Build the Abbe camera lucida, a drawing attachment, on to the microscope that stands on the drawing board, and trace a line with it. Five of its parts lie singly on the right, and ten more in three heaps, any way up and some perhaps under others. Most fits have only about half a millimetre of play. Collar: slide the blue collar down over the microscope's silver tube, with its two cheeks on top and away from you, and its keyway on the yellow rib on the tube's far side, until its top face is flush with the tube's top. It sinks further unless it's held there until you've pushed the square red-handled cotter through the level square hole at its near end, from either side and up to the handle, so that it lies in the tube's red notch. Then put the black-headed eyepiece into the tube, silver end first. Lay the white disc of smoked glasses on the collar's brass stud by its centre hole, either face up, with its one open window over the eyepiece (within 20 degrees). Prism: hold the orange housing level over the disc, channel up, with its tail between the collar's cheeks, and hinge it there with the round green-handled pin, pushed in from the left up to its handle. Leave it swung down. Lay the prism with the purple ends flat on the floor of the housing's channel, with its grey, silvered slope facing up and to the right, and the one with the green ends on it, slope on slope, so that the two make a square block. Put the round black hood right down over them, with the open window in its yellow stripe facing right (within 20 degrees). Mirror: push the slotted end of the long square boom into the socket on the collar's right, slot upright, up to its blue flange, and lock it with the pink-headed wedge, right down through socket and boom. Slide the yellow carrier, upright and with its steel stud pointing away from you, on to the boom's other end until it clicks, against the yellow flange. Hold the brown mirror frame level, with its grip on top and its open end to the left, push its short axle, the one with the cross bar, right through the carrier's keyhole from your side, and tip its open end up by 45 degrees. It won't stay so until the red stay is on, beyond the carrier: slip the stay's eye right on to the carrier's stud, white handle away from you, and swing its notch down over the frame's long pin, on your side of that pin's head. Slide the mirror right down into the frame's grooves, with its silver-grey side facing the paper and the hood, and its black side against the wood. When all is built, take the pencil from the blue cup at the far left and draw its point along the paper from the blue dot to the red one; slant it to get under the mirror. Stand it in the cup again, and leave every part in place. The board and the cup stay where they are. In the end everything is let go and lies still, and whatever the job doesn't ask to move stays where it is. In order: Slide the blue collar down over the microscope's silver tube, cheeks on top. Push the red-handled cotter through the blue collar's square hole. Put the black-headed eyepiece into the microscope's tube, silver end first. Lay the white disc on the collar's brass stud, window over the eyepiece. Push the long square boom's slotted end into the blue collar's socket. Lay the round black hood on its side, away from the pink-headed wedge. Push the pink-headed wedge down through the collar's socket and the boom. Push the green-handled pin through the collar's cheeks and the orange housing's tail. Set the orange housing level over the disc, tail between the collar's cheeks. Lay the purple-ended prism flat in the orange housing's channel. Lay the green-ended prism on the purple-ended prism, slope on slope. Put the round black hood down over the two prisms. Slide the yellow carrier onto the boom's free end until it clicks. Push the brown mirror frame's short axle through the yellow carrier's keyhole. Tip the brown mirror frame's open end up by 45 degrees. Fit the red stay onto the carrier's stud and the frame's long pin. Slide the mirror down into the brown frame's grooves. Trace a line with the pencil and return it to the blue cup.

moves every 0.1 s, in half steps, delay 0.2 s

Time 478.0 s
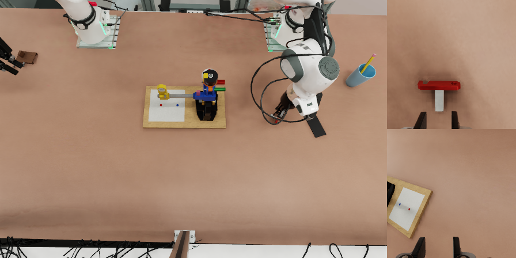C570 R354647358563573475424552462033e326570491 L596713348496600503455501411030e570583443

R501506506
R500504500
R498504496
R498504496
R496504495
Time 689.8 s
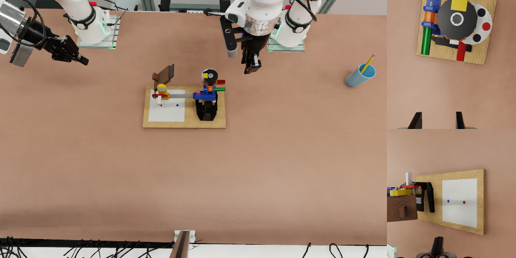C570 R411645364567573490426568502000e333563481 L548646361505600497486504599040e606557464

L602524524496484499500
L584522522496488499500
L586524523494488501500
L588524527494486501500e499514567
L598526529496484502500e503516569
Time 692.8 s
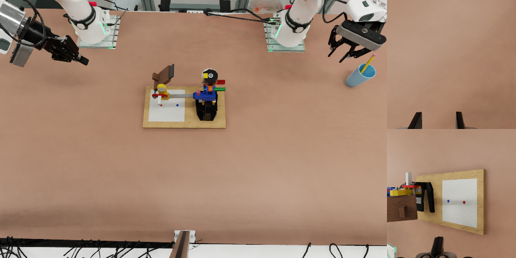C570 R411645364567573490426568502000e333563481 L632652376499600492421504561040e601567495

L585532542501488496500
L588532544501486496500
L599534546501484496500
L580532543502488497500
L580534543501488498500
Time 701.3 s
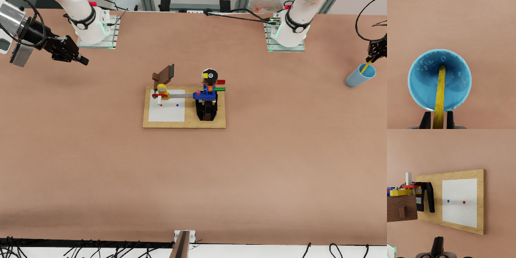C570 R411645364567573490426568502000e333563481 L705695405497599490402499519016e631554461

L500498500500500500490
L500498500500500500490
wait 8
L500488500
L500476500
L498456499
L497438501
L499414502
L499396504
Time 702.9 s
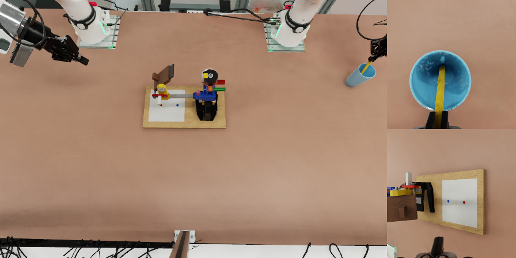C570 R411645364567573490426568502000e333563481 L705693405497599489402499519010e629554463

L500382507
L501374510
L491376506505496496490
L482382502508496496490
L457398489508496496490
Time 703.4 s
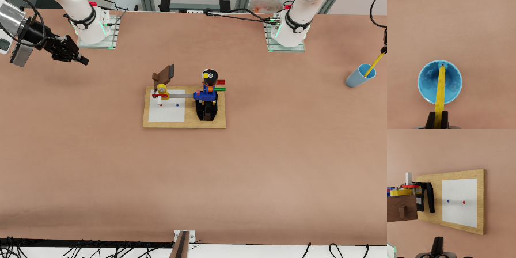C570 R411645364567573490426568502000e333563481 L703674403495599487402498521010e618555471

L436412477509496497490
L424434469509496497490
L419450463507494497490
L419460463506494499490
L416470464504494498490e473520537
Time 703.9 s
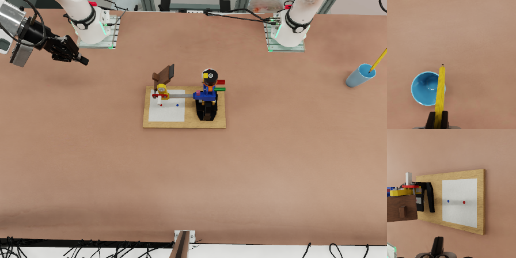C570 R411645364567573490426568502000e333563481 L693657398496599488402499522010e606559479

L415474466504494498490e476520540
L414478467503494499490
L409482471503492499490
L408486476504492498490
L408490480504492498490
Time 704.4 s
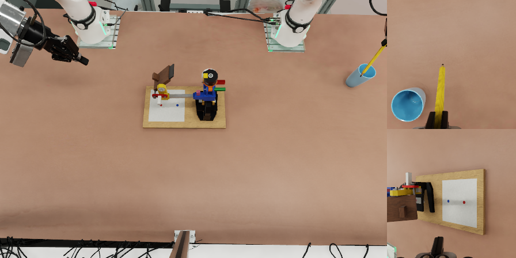C570 R411645364567573490426568502000e333563481 L677651390496599489403499522010e601562485

L407494484503494495490
L407496489503494495490
L407498492503494495490
L407500496504492493490
L407502499505492492490
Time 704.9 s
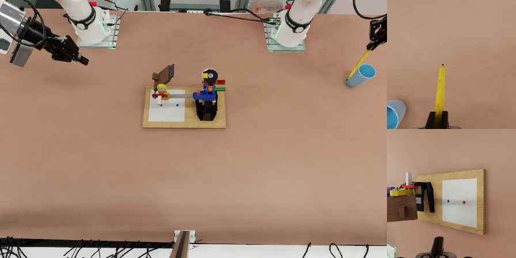C570 R411645364567573490426568502000e333563481 L659648383496599490403499523010e598566490

L408504502507494490490
L408506504505494489490e490526541
L409508507506494487490e493526543
L408510509504494486490
L407512513503494488490
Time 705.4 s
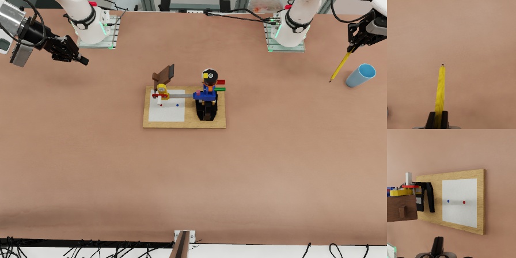C570 R411645364567573490426568502000e333563481 L641648381500600492403502523010e595570496

L411512516502494487490
L420512519502494487490
L446508517500492488490
L457508517499492490490
L465508517498492492490
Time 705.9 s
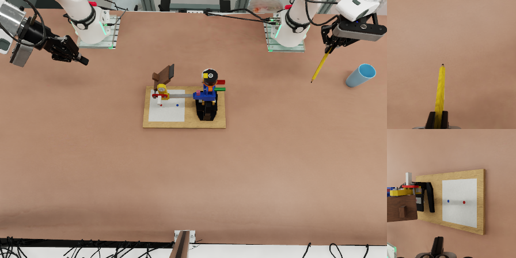C570 R411645364567573490426568502000e333563481 L622650381506600494403507525010e595574503

L467510517498494492490
L470510516498494492490
L476508515498492492490
L483508515500492493490
L486506515499492494490
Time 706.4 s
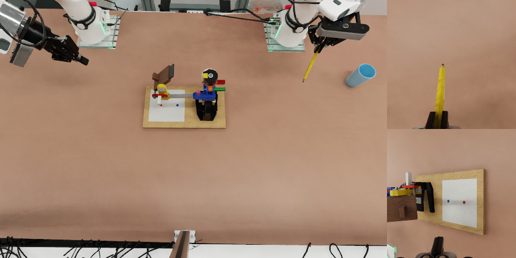C570 R411645364567573490426568502000e333563481 L614651383509599493404511525010e594577506

L488506514499492494490
L487506513499492494490
L488506514499492494490
L492506512499492494490
L500504512499492494490
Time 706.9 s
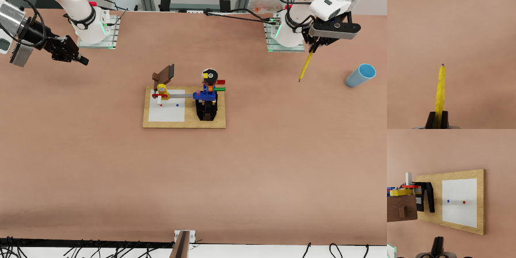C570 R411645364567573490426568502000e333563481 L610651384511599492404513525010e594578508

L503502509499492497490
L506502509499492497490
L506504509499492497490
L506504509499492497490
L506502509499494497490
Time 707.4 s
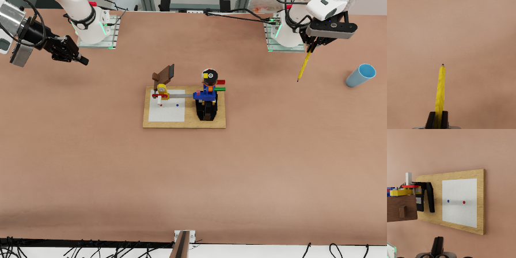C570 R411645364567573490426568502000e333563481 L609652384512599492404513525010e594579509

L506502506
L504500505
L502500501
hold
hold
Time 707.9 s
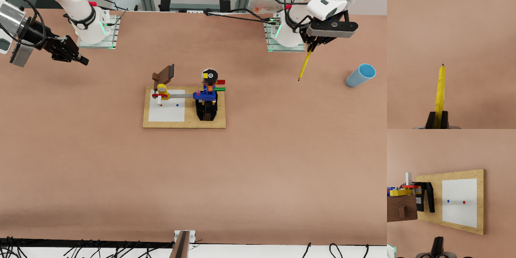C570 R411645364567573490426568502000e333563481 L609652385513599492404514522010e594580510

L471506507499502497490
L443512513497502493490
L417516520494504491490
L407516525491504492490
L409514526488504492490
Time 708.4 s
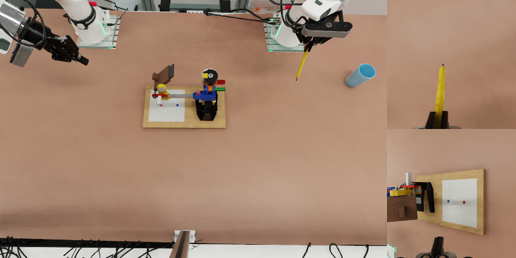C570 R411645364567573490426568502000e333563481 L605653386515599492404516522010e594581511

L411512525487504494490
L415514528486506496490
L415516528485506497490
L415518528485506497490
L415520528482506498490
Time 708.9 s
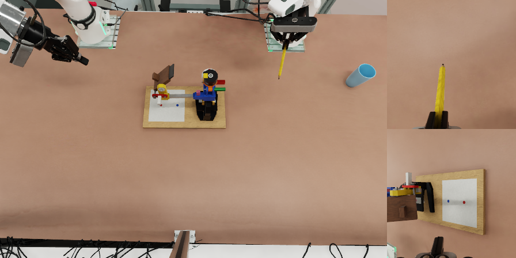C570 R411645364567573490426568502000e333563481 L588658392520597485406523524010e597588519

L413522527481506500490e530530534
L411522525480508501490e530526531
L411524525482508502490
L410526527482510505490
L410526527482508505490
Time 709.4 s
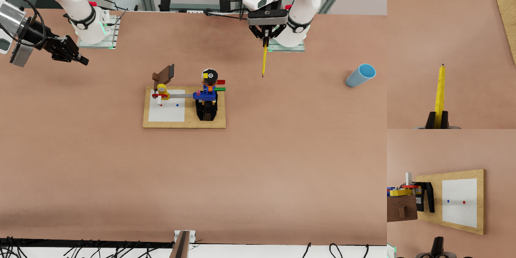C570 R411645364567573490426568502000e333563481 L572663400521595475407527524010e602594527

L411526525483510508490
L409526526483510508490
L407526525483510508490
L404528523483510511490
L400530521485512512490
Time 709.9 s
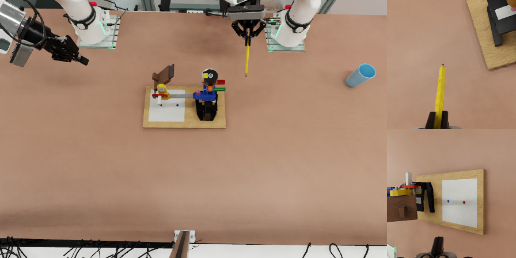C570 R411645364567573490426568502000e333563481 L557670406517592465407527525010e607599532

L401532519484512513490
L400534513486512515490
L400536511487512516490e483502496
L400536506489512517490e477500492
L398538498491514518490
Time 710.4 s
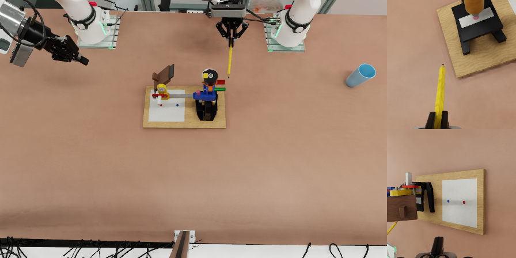C570 R411645364567573490426568502000e333563481 L541678410509589455407523528010e608604534

L396542491495514518490
L396544484497514519490
L395546474500514519490
L395546467501516520490
L396544465504518519490
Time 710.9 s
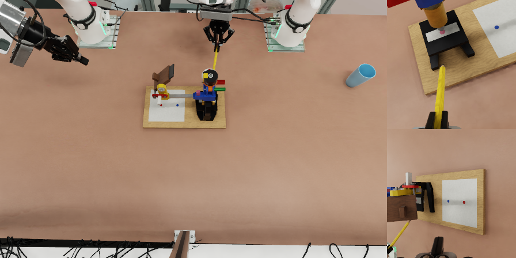C570 R411645364567573490426568502000e333563481 L526685409496584446407517532010e603607534

L400542458506518520490
L400540456508520520490
L409532459510518518490e413438414
L414524460511514517490
L419516463511512517490
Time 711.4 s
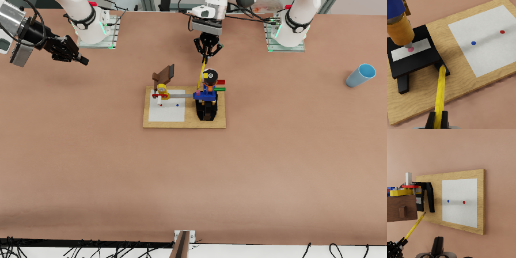C570 R411645364567573490426568502000e333563481 L514695400484581444409509539010e589608527

L426508470509512515490
L433504475507510512490
L439500479506508509490
L443496484506508509490
L448492488506508509490
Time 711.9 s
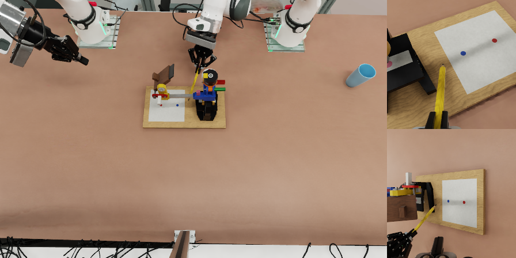C570 R411645364567573490426568502000e333563481 L506701392478581446410504543010e577606518

L452492490503506509490
L453492491503506509490
L455494492504506508490
L458492491503506507490
L458490491503506507490
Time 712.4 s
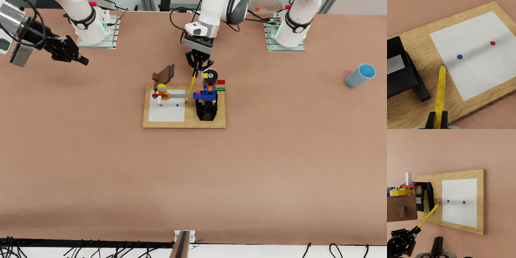C570 R411645364567573490426568502000e333563481 L503703389477582447410503543010e574607514

L458490494502506508490
L460488495502506508490
L462486496500506507490
L462486499501506506490
L464486500501506506490
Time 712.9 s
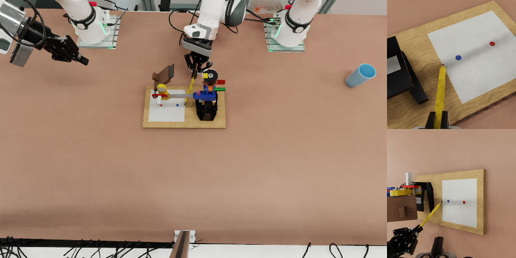C570 R411645364567573490426568502000e333563481 L502704388477582447410502543010e572607513

L465486499501506506490
L465486499501506506490
L471486497501504506490
L479488498502502504490
L490492501
L497496505
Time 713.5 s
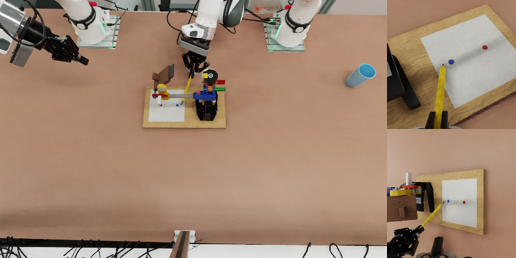C570 R411645364567573490426568502000e333563481 L499703388475581447411501545010e571607512

L501498506
L503498507
L505500503
L506500502
L507502500
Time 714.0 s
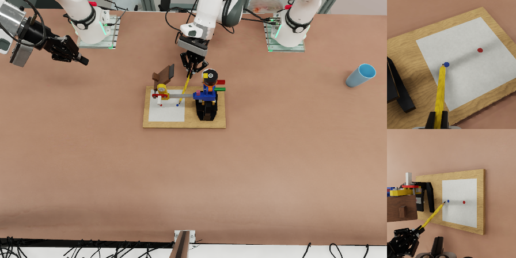C570 R411645364567573490426568502000e333563481 L497702388473581448411500546010e571606511

L508502498
L508502498
L508502498
L507502500
hold
hold
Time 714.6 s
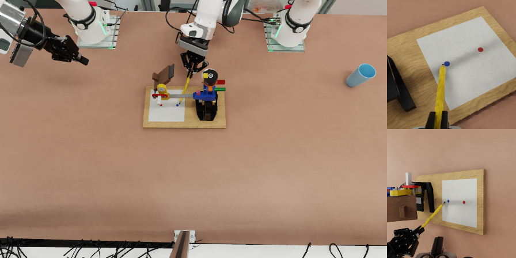C570 R411645364567573490426568502000e333563481 L497702388473582449411499545010e571605510

hold
hold
L496502502499502502490
L493508503498502503490
L493510503
L492510502
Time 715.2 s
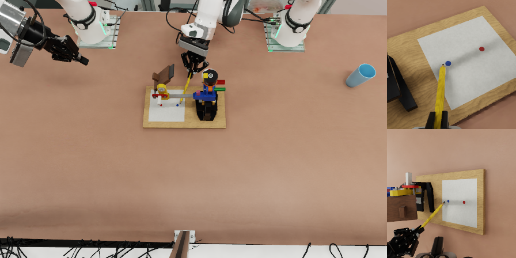C570 R411645364567573490426568502000e333563481 L498703388474581448411500546010e571605510

L491508499
L489504498
L489504495
L489504495
L488504497
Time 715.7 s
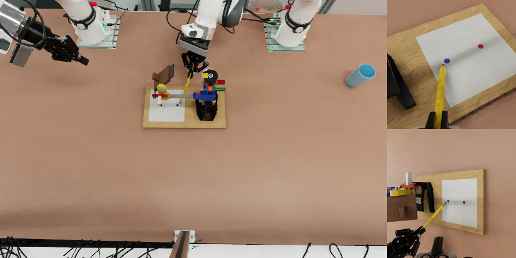C570 R411645364567573490426568502000e333563481 L498704389473581448411501546010e571606511

L486504496
L486504496
L484502495
L484502495
L484504495
L483504493
L482504495
L483504496
L485504497
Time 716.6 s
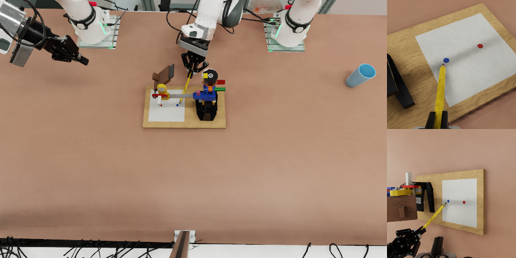C570 R411645364567573490426568502000e333563481 L497704389473581448411500546010e571606511

L488506497
L489506498
L489506498
L488506500
L489508498
L491508499
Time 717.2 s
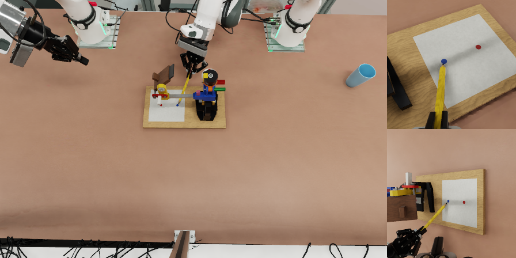C570 R411645364567573490426568502000e333563481 L496705389472581448411499546010e570606510

L491508499
L491508499
L487508498
L484508499
L479510498
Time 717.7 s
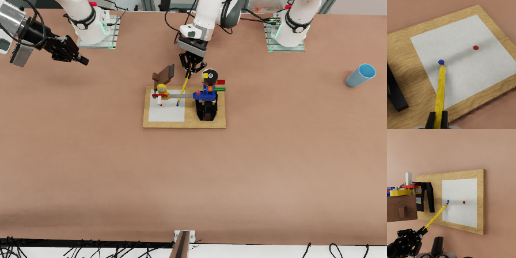C570 R411645364567573490426568502000e333563481 L495705389471581449411498546010e570606510

L477510499
L475510498
L473510497
L474510495497496498490
L476510493496496495490
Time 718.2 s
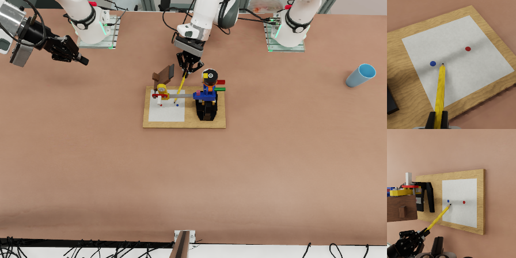C570 R411645364567573490426568502000e333563481 L491705390470581449412497548010e569607509

L476510493496496495490
L476510493496494495490
L476510493499494494490
L478510493499496494490
L477510495499496494490
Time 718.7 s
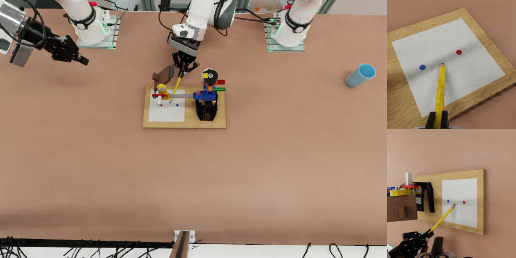C570 R411645364567573490426568502000e333563481 L486705390469580448412497547010e568610509

L477510495499496494490
L476510496499496494490
L476510496499496494490
L476510496499496494490
L479510496499496494490
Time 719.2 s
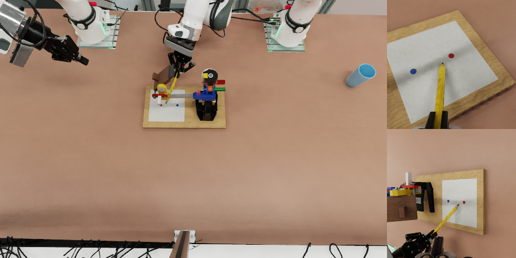C570 R411645364567573490426568502000e333563481 L481706390469580448412497547010e566612508

L484510495499496494490
L486510496499496494490
L486510496499496494490
L488508497499496494490
L488510497500496493490
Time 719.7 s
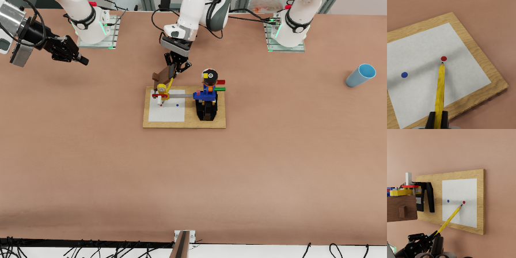C570 R411645364567573490426568502000e333563481 L478706390469580448412497548010e565614507

L489510498502496494490
L492510497502496494490
L497510498502496494490
L501510498500494493490
L503510499499494494490
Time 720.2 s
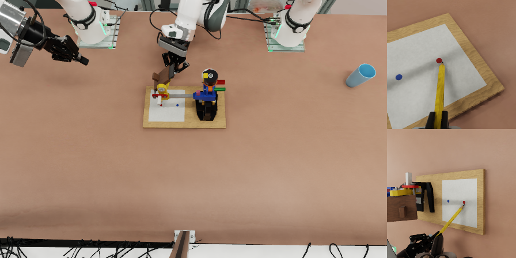C570 R411645364567573490426568502000e333563481 L475706390469580448412497548010e564615507

L503510499499496494490
L504508498499496494490
L505504496
L505502496
L506498499
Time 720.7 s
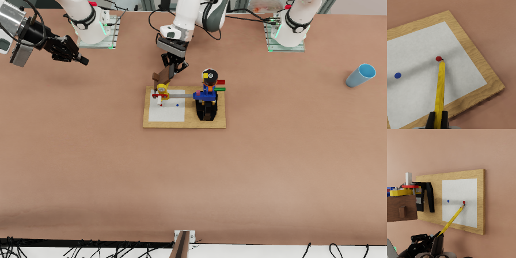C570 R411645364567573490426568502000e333563481 L475707390471581448412498547010e564616507

L506498499
L506496502
L505496503
L505494503
L503494502
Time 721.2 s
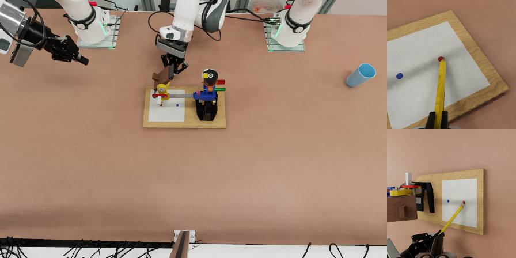C570 R411645364567573490426568502000e333563481 L475708390473580447411500546010e564618507

L503494502
L505488503
L505484503
L506474509
L507468514
L515464529
L524462544
L540462560502496501490
L555462572504494501490
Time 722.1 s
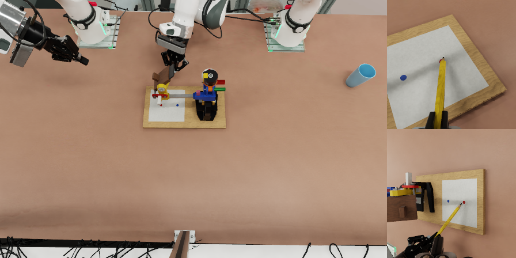C570 R411645364567573490426568502000e333563481 L476703391473580446411501545010e566618510

L548472558506494499490
L560474554507490497490
L570474546507486497490
L571476542507484497490
L579474540508482496490
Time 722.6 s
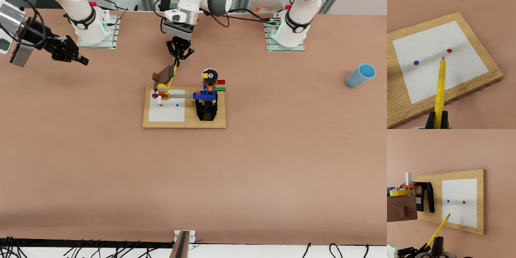C570 R411645364567573490426568502000e333563481 L483697401477580444409502541010e576616520

L586474540507480493490
L588474537507480493490
L592472532507478493490
L593474526507478493490
L594474521505478492490
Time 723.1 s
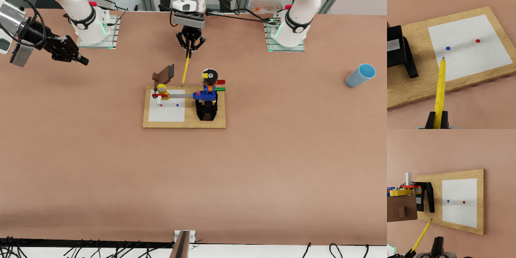C570 R411645364567573490426568502000e333563481 L498691408488582443404504527010e587613528

L594476514505480492490
L594476509505480492490
L592476506504480493490
L593474501504480493490
L593474497505480492490
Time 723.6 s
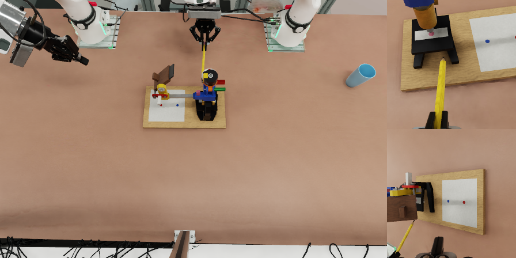C570 R411645364567573490426568502000e333563481 L516684412501584446401508511010e597611532

L593474494505482492490e532486506
L590474490507482493490e527484503
L590476487507482493490
L590478487509482494490
L589480484509484494490
